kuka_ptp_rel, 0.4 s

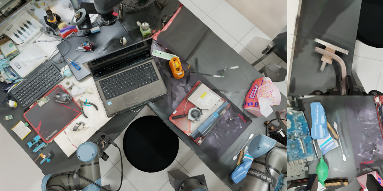R joints -132 -71 -114 -84 89 -154, 170 -619 274, 0 0 -100, 93 37 0, 76. L joints -93 -86 -146 -38 91 43, 303 136 19, 0 0 -100, -72 -70 0, 10. Camera 277 -89 1241, 21 -5 -98, -21 -98 0

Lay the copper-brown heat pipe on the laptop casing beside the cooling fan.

R: GRIP(75.4)
L: PTP_REL {A1 0.00, A2 3.75, A3 1.60, A4 -5.35, A5 0.00, A6 0.00}
L: GRIP(0.2)
